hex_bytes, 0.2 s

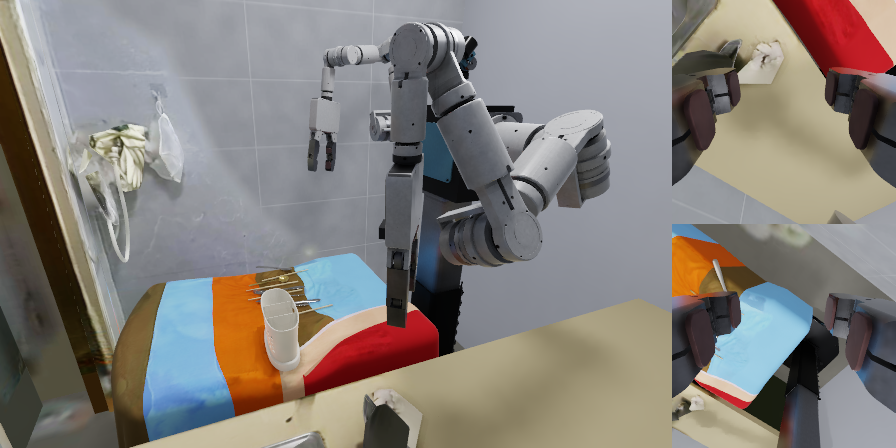R -64 268 1435, -8 99 -12, 63 15 76, 101. L 132 370 565, 5 100 6, 37 -8 93, 102. Camera 631, 0 34 94, 100 0 0

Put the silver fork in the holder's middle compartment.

7ED5B79738C87BEC72000800800800800800800000
